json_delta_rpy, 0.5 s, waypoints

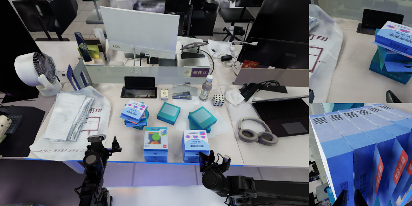R 180 -145 124, 87 22 -43, -45 3 -89, 10. L 261 303 146, 96 1 -26, 4 -99 12, 77. Camera -99 62 858, 63 1 -77, -1 -100 -2

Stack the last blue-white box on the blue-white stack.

{"right": {"position": {"x": -25.8, "y": -11.4, "z": 37.0}, "rotation": {"roll": -0.1, "pitch": 0.0, "yaw": 0.1}, "grip": 0.17}, "left": {"position": {"x": 23.3, "y": -16.7, "z": 9.9}, "rotation": {"roll": -21.2, "pitch": 7.9, "yaw": -1.4}, "grip": 0.66}}
